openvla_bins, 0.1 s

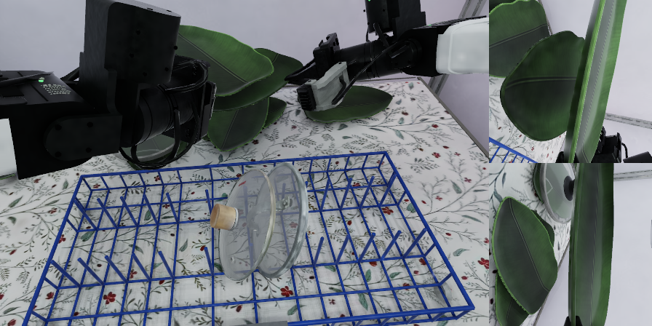R 87 -157 561, -83 5 55, -37 -79 -49, 2. L -53 -108 449, 34 -35 88, 18 -89 -42, 4. Camera 486, -3 -68 -73

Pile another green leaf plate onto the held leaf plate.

128 128 128 128 128 128 0 131 129 128 128 128 128 0
